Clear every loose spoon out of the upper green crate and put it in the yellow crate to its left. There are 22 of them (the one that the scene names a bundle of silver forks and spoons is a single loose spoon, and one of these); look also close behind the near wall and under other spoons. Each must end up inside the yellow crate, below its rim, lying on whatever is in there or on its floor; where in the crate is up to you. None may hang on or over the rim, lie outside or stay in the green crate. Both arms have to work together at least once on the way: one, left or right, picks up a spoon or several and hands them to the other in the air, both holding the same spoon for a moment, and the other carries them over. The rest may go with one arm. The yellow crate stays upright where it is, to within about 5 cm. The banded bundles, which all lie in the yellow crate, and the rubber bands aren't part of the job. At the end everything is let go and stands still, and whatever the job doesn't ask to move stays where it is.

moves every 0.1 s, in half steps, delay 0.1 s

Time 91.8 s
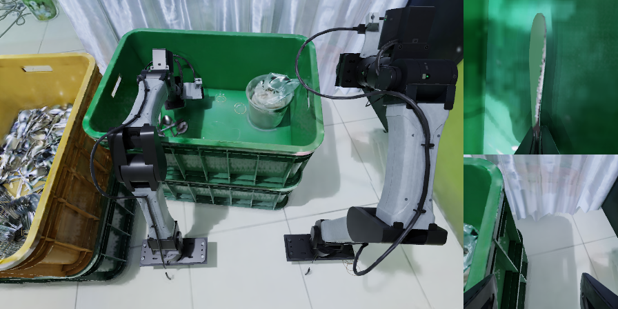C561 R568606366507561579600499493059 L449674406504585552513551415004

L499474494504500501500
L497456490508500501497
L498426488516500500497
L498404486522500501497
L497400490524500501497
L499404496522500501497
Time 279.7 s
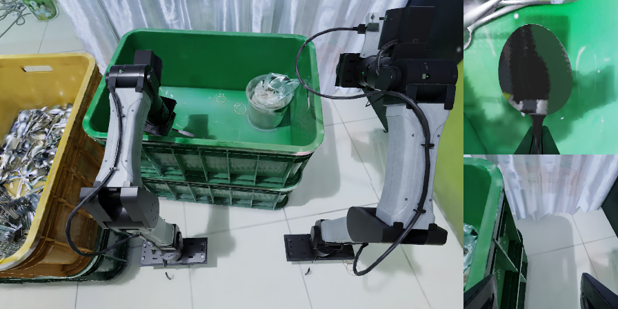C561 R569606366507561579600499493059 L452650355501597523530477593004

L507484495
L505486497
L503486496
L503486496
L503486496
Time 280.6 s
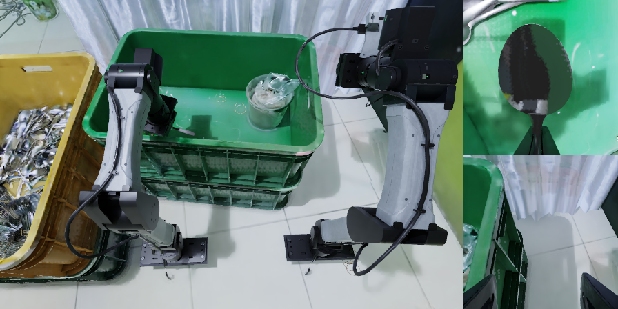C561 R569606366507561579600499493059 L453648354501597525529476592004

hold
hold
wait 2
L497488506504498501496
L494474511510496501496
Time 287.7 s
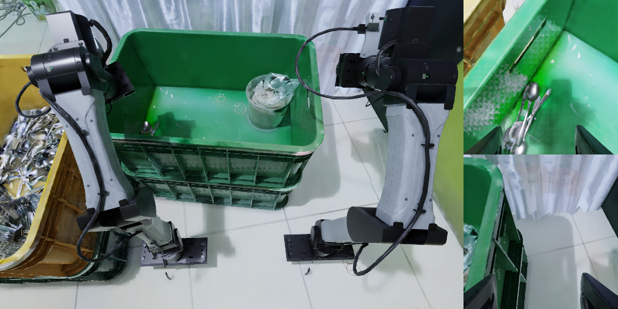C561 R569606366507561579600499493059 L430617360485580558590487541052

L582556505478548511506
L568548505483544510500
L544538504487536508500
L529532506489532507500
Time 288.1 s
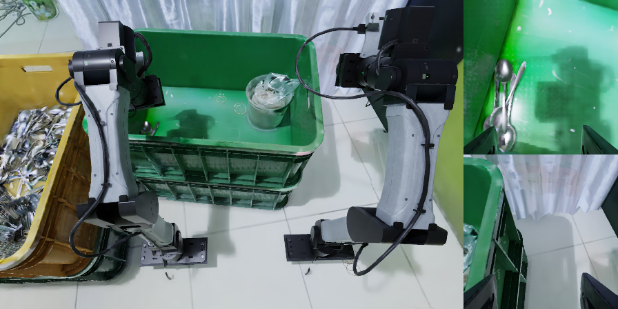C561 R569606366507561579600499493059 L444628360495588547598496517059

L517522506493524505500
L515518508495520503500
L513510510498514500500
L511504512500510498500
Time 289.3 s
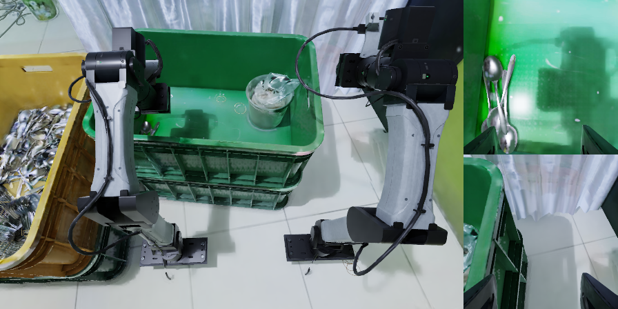C561 R569606366507561579600499493059 L447634360498591542600500503059

L501496504
L500496502
L500496502
hold
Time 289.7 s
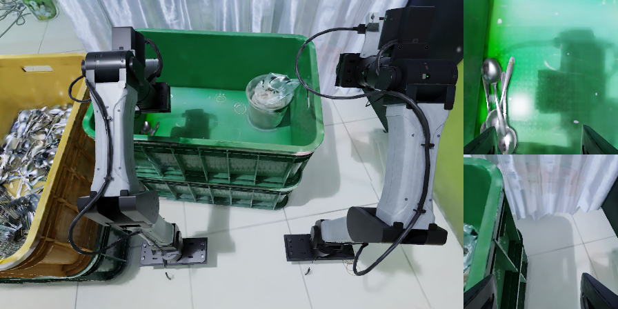C561 R569606366507561579600499493059 L447633361499590543600500503059

hold
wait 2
L496510501498502502500
L489518505494502503500
L478540511487508508500
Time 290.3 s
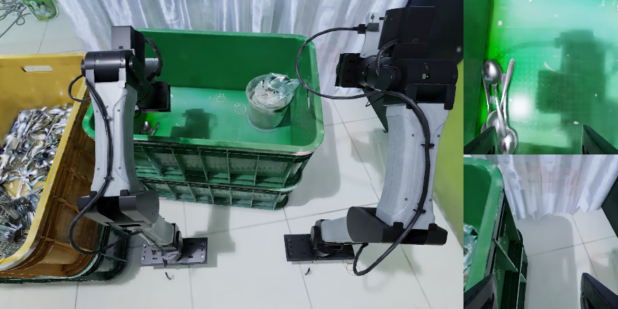C561 R569606366507561579600499493059 L447633361499590543600500502059

L467564518480512511500
L450588524472516516486
L440602528467520520486
L442600526469522520480
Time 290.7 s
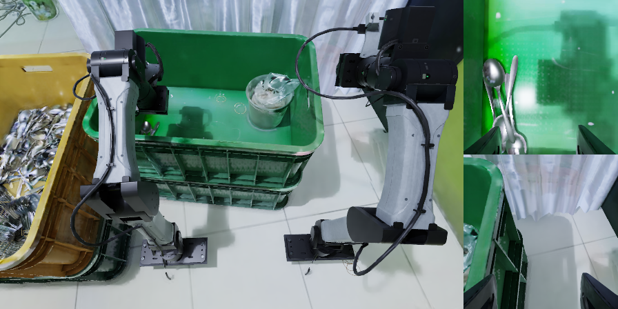C561 R569606366507561579600499493059 L443642364498594534600504496049

L445594521471522520487
L454576512477520519484
L461564507479518517490
L467548502484514514494
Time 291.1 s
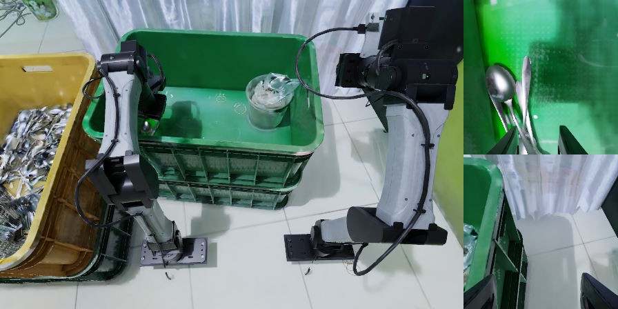C561 R569606366507561579600499493059 L436657368493598520598511482024

L474538497486508512500
L479526493489504509500
L483518490491502507500
L485514488491500505500
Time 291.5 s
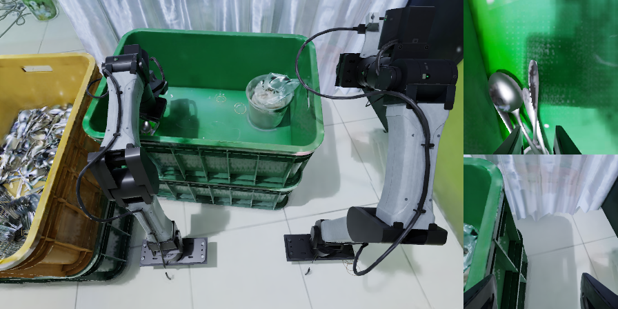C561 R569606366507561579600499493059 L434660370490598518597514478024

L487514488494498503500
L488514486494498503500
L488514486494496503500
L489510488494498501500
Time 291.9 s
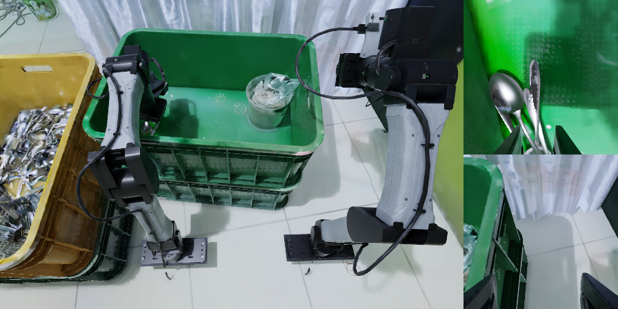C561 R569606366507561579600499493059 L434661369489598517596514477024

L493502493
L497500494
hold
hold
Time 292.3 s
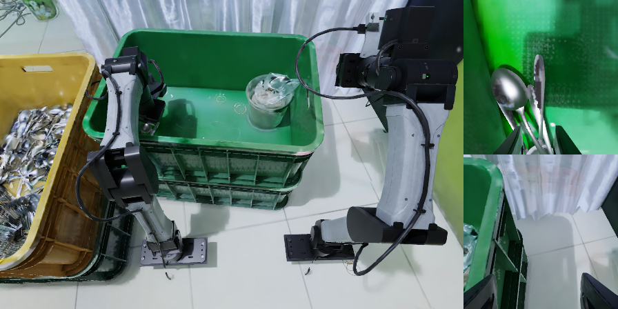C561 R569606366507561579600499493059 L432661369489598516596515478024

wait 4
L499518496492498499500
L495534495488498498500
L490552497482498498500
L488566496478498497500
L492560501480498497500
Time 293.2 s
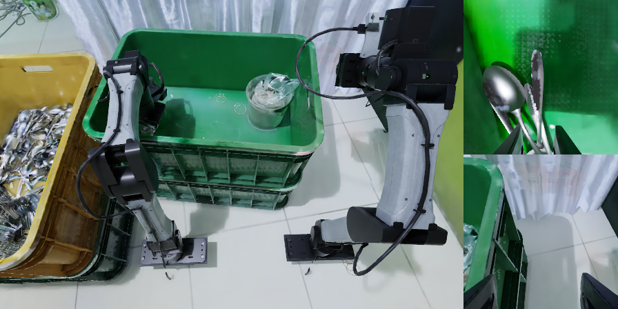C561 R569606366507561579600499493059 L432666368489599510597513478024

L494550501484500498500
L495536503488500498500
L496528501490500499500
L498524502492500499500
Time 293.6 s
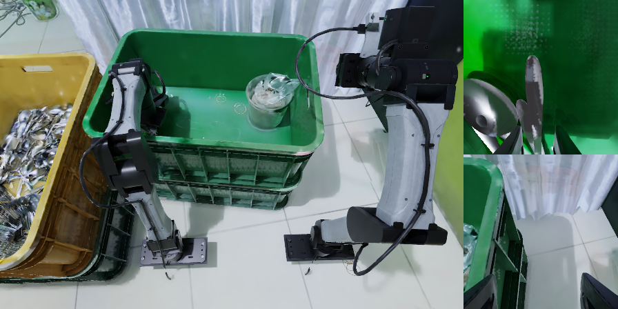C561 R569606366507561579600499493059 L431674367491600500597509477023

L498518502
L500512502
L500512502
L500512502496500499476
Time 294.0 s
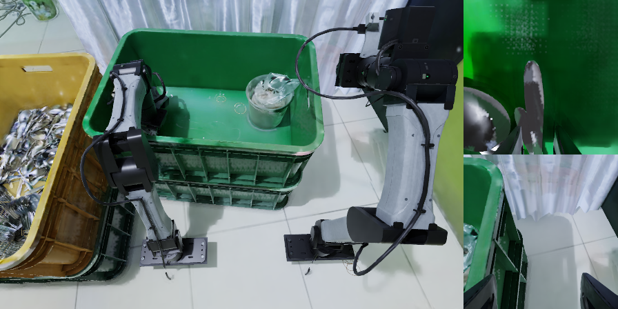C561 R569606366507561579600499493059 L431675367491600499597509477023

L500512502496500499476
L504512499496500497492
L505510497496500497494
L512508498496500497494
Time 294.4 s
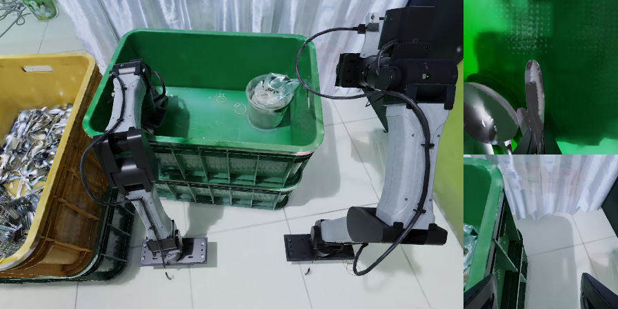C561 R569606366507561579600499493059 L430674368489599499597510477006

L521504497498500498494
L537502497
L551500497500500498494
L565498497
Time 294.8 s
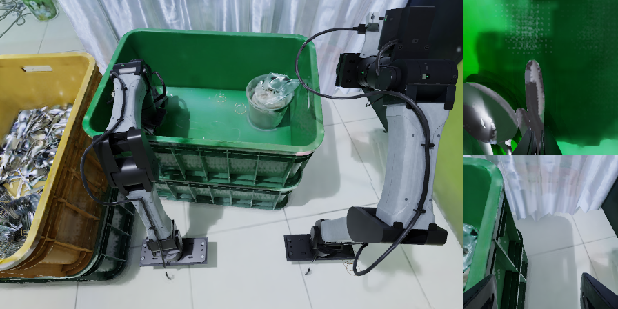C561 R569606366507561579600499493059 L431674368489599499597511477006

L569496495503500496494
L561488494505498495494
L555482493507496495494
L555464495515496494494
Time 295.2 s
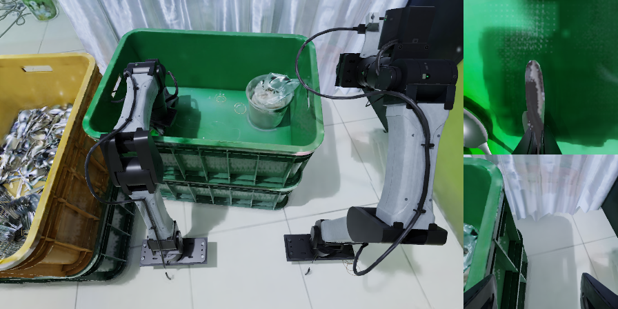C561 R569606366507561579600499493059 L439675368487599500596512475006

L559444496521496493494
L563414496533496492494
L563388498542494491494
L555374499547494492494
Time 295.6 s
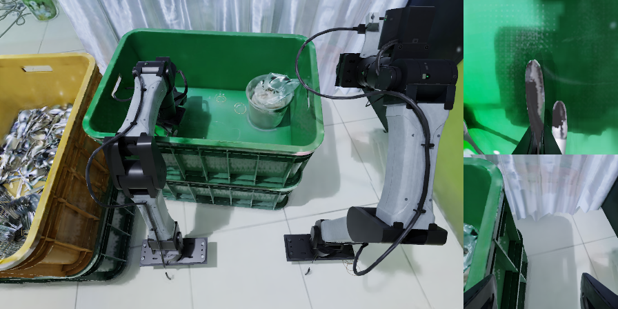C561 R569606366507561579600499493059 L446670368489599506596512475006

L544370504547494492494
L528386504542494491494
L518402502535494493494
L512428500527496494494
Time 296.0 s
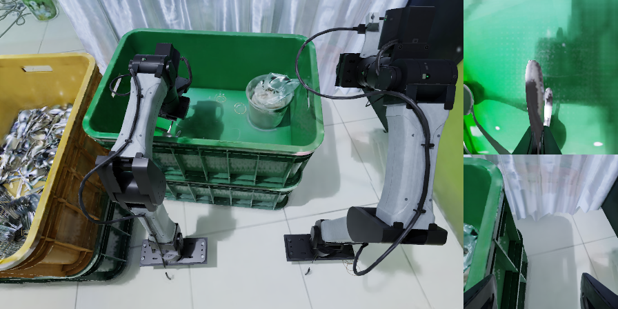C561 R569606366507561579600499493059 L452655368491597524597514478006

L512442498523498495494
L512452500519498496494
L510458499517498496494
L510460499515498496494
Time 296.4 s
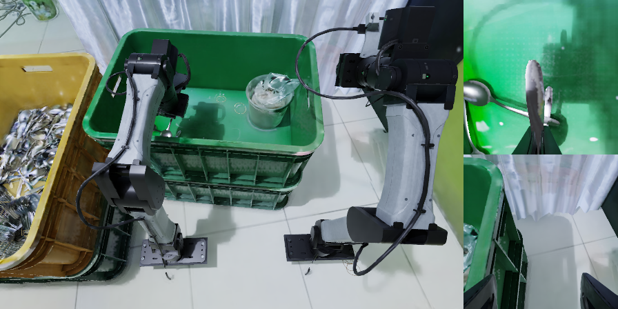C561 R569606366507561579600499493059 L452652368492596528597514480006

L508462501515498496494
L508462501515498496494
L508462501515498496494
L508464501515500496494
L506474501510500497494
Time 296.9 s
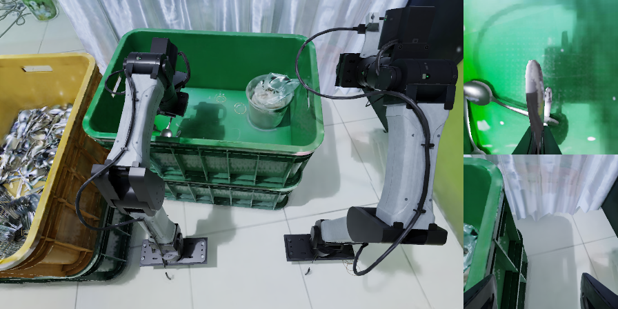C561 R569606366507561579600499493059 L453648368493594532597514481006

L504488503
L503500505
L501506504
L501506504
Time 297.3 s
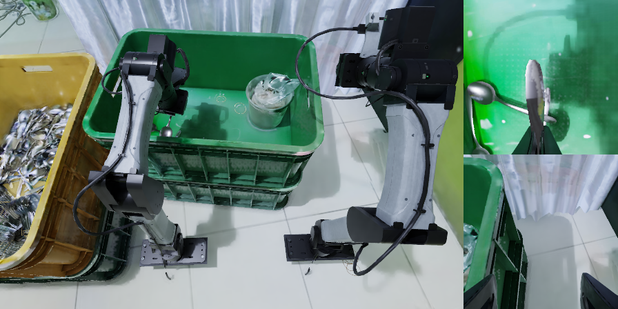C561 R569606366507561579600499493059 L453646368493594535597514482006

L499506504
L499506504
L499506504
L499506504
L499506504
L500506502
L500506502
L500506500
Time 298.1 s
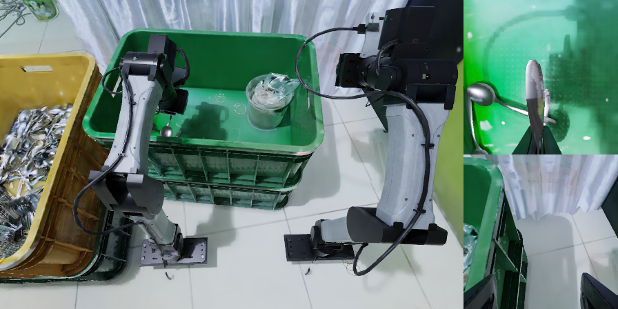C561 R569606366507561579600499493059 L453646368493593535597514482006

L500504500
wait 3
L496494497502496498494
L492484497506492497494
L482462496514482490494
L475440493522474485494
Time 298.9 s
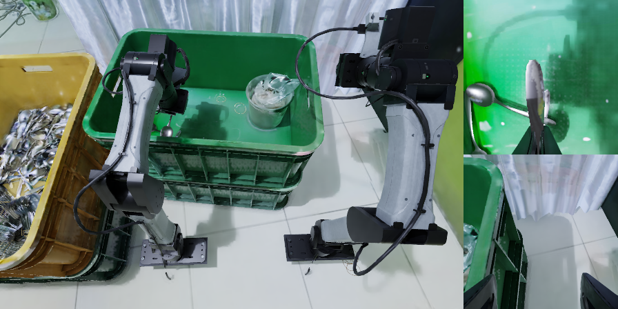C561 R569606366507561579600499493059 L454647368493594535598513483006

L454406486533462480494
L438378480544454476494
L429362472550450474494
L424366467550448472494
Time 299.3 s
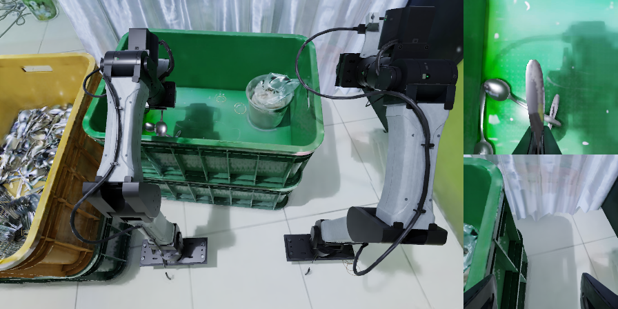C561 R569606366507561579600499493059 L446637368494589545600506502006

L424376467546450472494
L422384467544450472494
L420390467544452474494
L420392463544452474494
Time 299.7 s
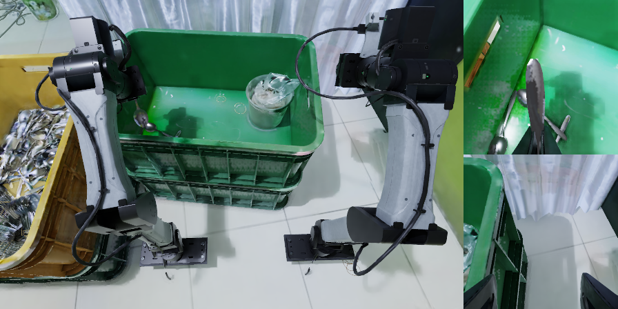C561 R569606366507561579600499493059 L432619364489577563595490529006

L417394458546452474494
L415394458546452474494
L407406459546452474494
L402414465544452474494
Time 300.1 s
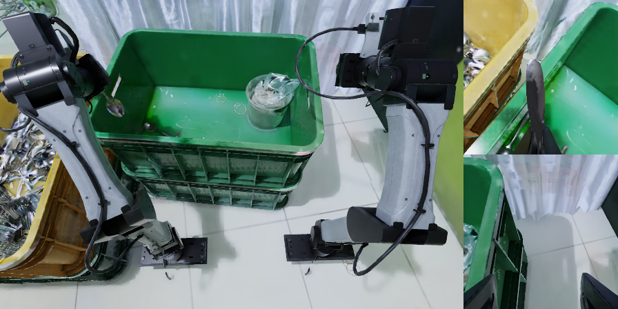C561 R569606366507561579600499493059 L416605358478565573581471551006

L385440470540452471494
L372454477538452471494
L362478475535452468494
L360486477533454468494
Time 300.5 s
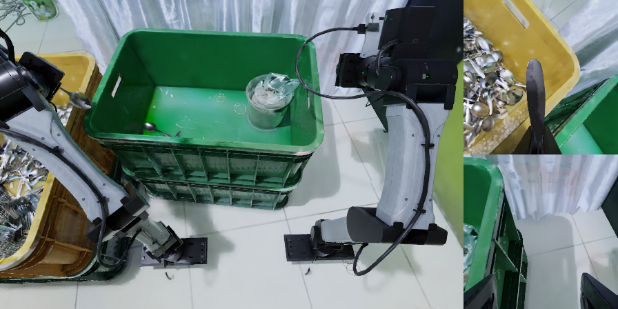C561 R569606366507561579600499493059 L395598352464557574557451566006

L371518481523458465494
L381542482515460464494
L413584486504468458494
L435610485496472457494
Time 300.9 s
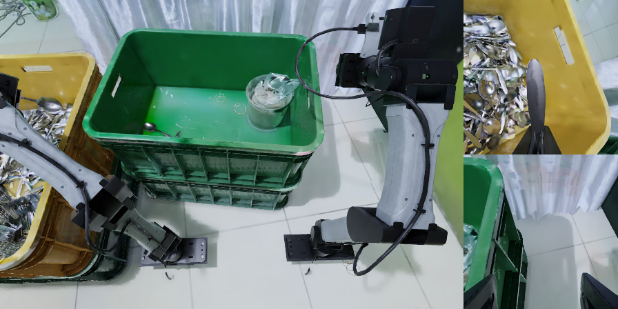C561 R569606366507561579600499493059 L373606348458561567528438573006

L461632487488476454494
L475634489486478456494
L484634488483480459494
L486638486479480461494
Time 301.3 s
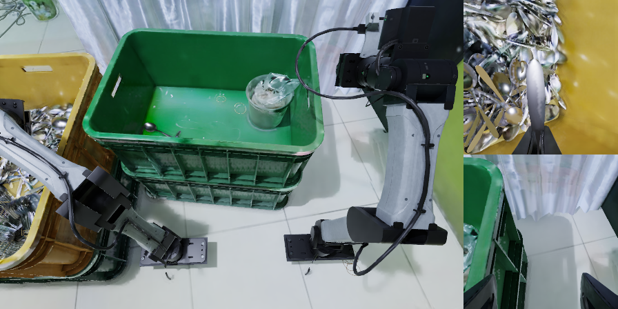C561 R569606366507561579600499493059 L369630346471577557502441581006

L486630486481480465494
L487620488480482469494
L489596488485484476495
L489578490487486480494
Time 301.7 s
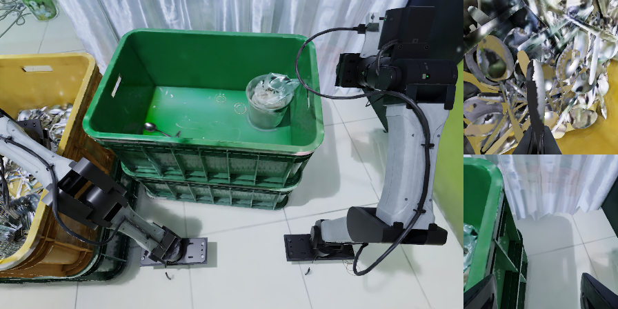C561 R569606366507561579600499493059 L369654345487589544482454587006

L491556493490490486495
L493542493491492491495
L495524493495494495495
L497512492496494497495
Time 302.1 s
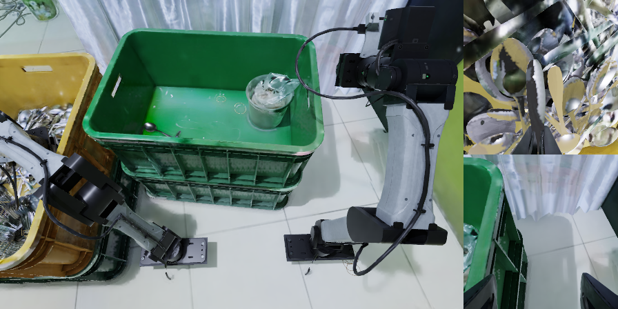C561 R569606366507561579600499493059 L368661345491591540477459588006

L497504494
L499504494
L499502492
L499502492
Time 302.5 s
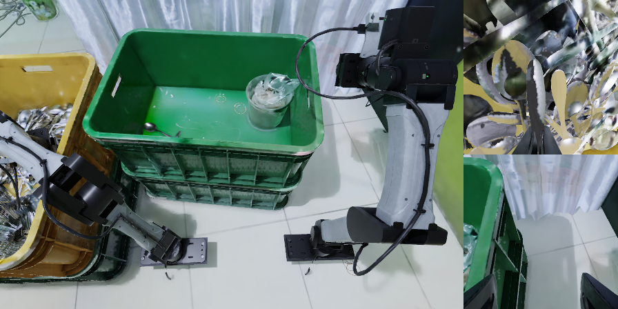C561 R569606366507561579600499493059 L368662345491591540475459588006

L499502492
L501502494
L501502494
L501502496
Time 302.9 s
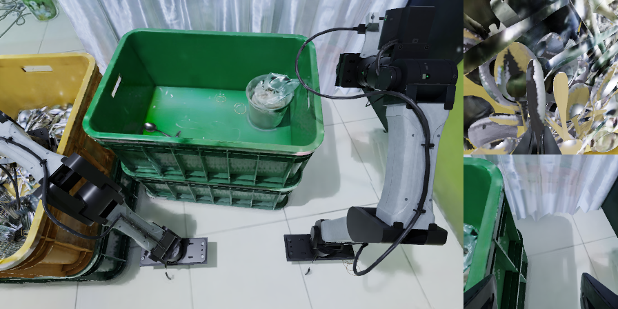C561 R569606366507561579600499493059 L368662344491592539475460588006

L501502496
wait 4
L502500500500500500517
L502500500500502500517
L502500500500500500513
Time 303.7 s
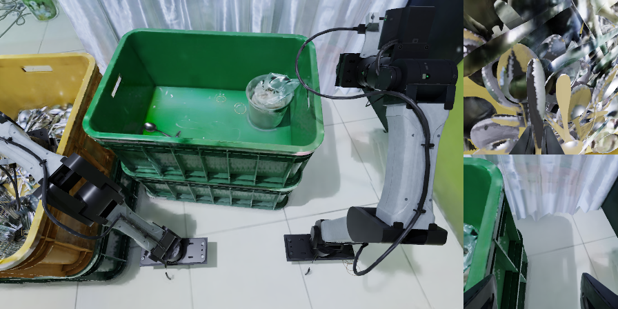C561 R569606366507561579600499493059 L368662344491592539474460588015

hold
hold
hold
L500484500501502504500
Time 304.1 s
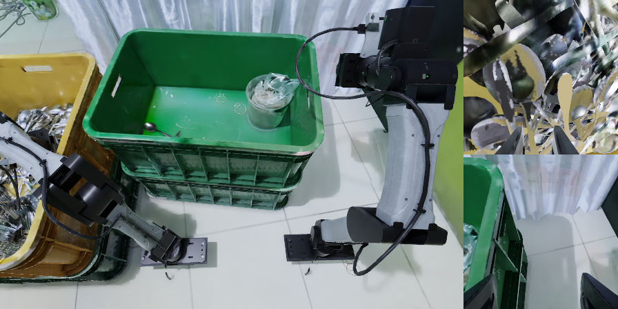C561 R569606366507561579600499493059 L368663344491592539474460588022

L498470500501504506500
L500436502504508515500
L499404504507512523500
L513372510510518534500
